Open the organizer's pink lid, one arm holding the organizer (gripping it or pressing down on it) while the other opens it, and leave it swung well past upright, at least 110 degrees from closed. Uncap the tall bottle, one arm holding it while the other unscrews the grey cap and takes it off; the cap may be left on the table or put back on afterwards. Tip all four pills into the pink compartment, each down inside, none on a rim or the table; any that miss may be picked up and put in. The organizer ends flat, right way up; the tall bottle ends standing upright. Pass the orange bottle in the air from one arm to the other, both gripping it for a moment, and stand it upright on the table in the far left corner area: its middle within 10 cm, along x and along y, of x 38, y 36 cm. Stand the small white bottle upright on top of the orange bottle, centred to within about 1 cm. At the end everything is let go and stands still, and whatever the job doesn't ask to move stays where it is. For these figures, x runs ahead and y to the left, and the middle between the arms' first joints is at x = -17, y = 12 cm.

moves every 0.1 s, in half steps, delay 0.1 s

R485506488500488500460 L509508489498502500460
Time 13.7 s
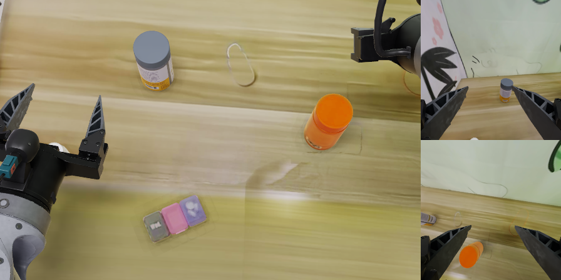C572 R557667340494583556600501509082e613619244 L457666319517528594598500482083e421635184

R467512474502476502460 L515516476496506502460
R448524452500458502460 L529530456492512503460
R437532439500446500465 L540540441488516503460
R436536435500442500478e518464484 L548548430486518504464
R434536433500440502492e515466492 L552550428487518506480
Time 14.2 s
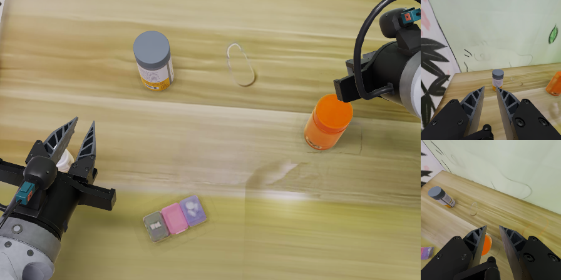C572 R544671330473581552590503543019e615617240 L463673309524534591597502474012e419631181

R441528440502442500500 L552552426485520506500
R437526443502442502500 L550554424484520504500
R435528445502442504500 L550554424485518506500
R435528445502442502500 L550554424485518506500
R433526445502440502500 L550552424484520504500
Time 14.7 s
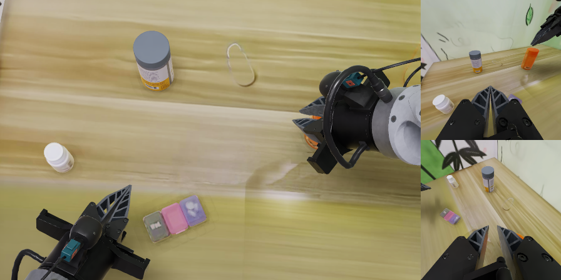C572 R525679312446579528549503587015e615614243 L478687289537548580590502456000e416624178

R429524446502440504500 L550554424484520504500
R429526446502442504500 L547554438489516505500
R425526444502440504500 L545556453488514503500
R421540445502444504500 L538550482492510501500
R419550447502448504500 L530544503496506502500
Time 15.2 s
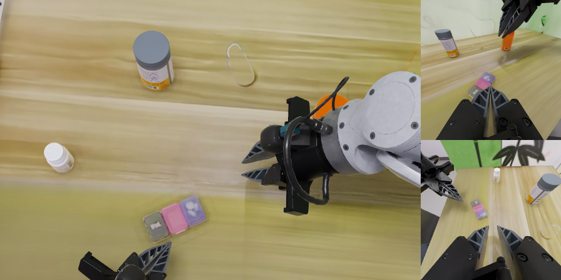C572 R509686299437578500501501600015e610619252 L488699276546556569583500445000e415624179

R431560458500464502500 L519532512
R443564474500480502500 L514520513
R462554484500492502500 L507510507
R476540487 L502504502
R489520493
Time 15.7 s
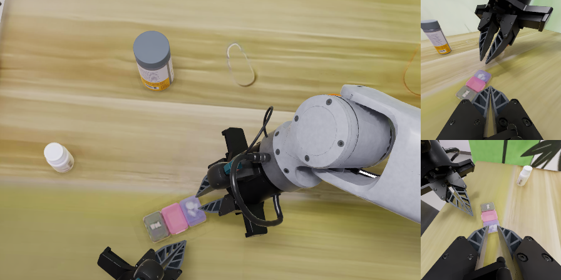C572 R495701291437577487479500598015e599628261 L492705278546558567582500443000e418630181

R496508496e497498508
hold
hold
hold
hold
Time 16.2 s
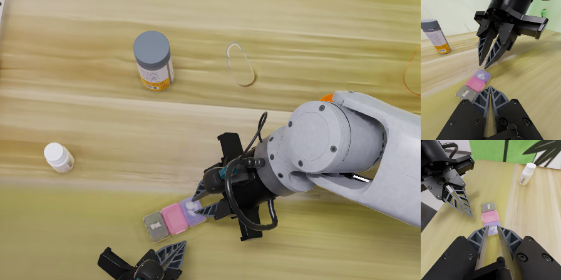C572 R494702290437576486479500598015e598628262 L492705278546558567582500443000e418630181

hold
R500508500
R498518500
R498522498
R500520496
R500518496
R500520498
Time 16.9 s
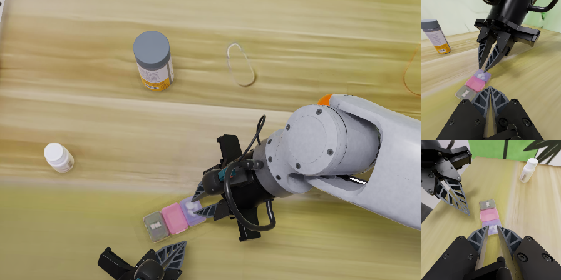C572 R494706291437576486479500598015e597629262 L492705278546558567582500443000e418630181

R498520498
R498522498
R498518496
R504516496
R507512495
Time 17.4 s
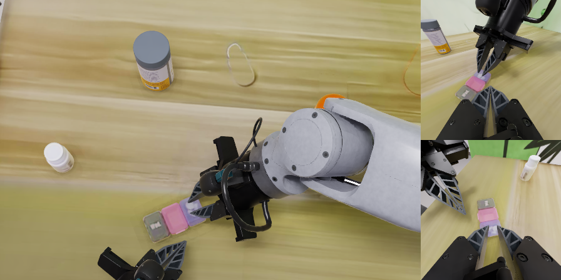C572 R493708291436575486478499598014e596631262 L492705278546558567582500443000e418630181

R507510495
R507508495
R507508495
R507508495
R507506495
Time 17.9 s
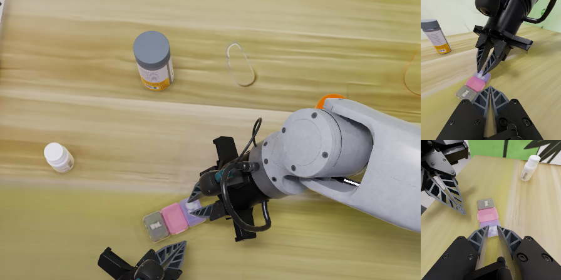C572 R493708291436576487478499598014e596631262 L492705278546558567582500443000e418630181

R507506495
R507506495
R507508495
R507508495
R506506495
R506506495 L497516506
R506508495 L495532513
R506508495 L494532515
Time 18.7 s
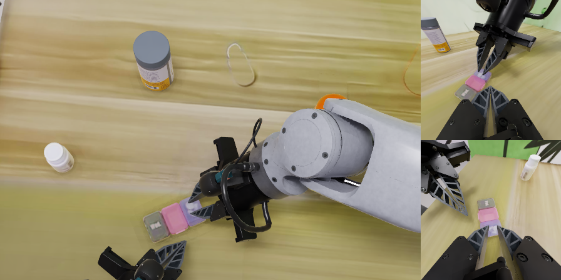C572 R493708291436576487479499598014e596631262 L491708279546558567582500443000e419632182

R506506495 L494526515
R506506495 L494514515
R506508495 L494504515
R506508495 L495496513
R506508495 L495492509
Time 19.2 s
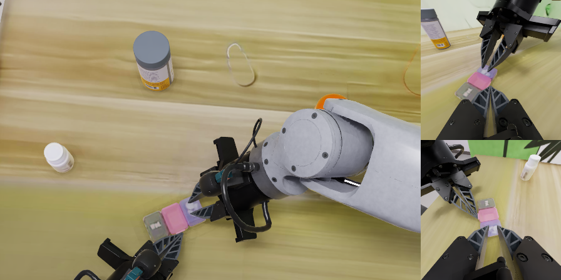C572 R493708291436576487479499598014e596631262 L490712282546558567582500443000e419634184

R506506495 L497484506
R506506495 L497476506
R506506495 L495474511
R506506495 L492476515
R506506495 L489474523
